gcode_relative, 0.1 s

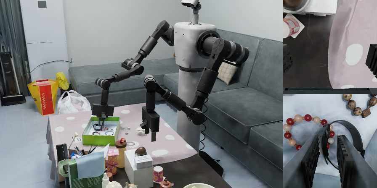R 642 -84 44, 20 11 -97, 98 -1 20, 19. L 483 432 191, -1 -2 -100, 2 -100 2, 80. Camera 984 1680 916, -32 -88 -34, -94 34 0

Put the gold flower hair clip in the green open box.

T1 G91 G1 X-0.7 Y0.1 Z0.2 A0.0 B0.0 C0.0 S18.1
